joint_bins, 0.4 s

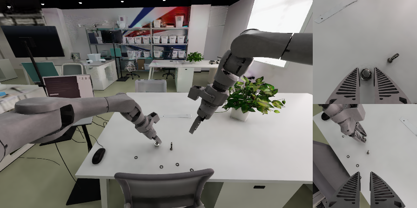R joints 60 -52 -98 -102 92 -78 12, 536 -152 240, 18 23 -96, 78 -62 0, 28. L joints -30 30 95 -72 -78 48 -8, 666 23 45, 33 -37 -87, -75 -67 0, 42. Base. Camera 43 25 630, 89 0 -45, 0 -100 0

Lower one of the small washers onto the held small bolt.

128 128 128 128 128 128 128 61 127 127 128 129 128 130 128 92 128 128 128
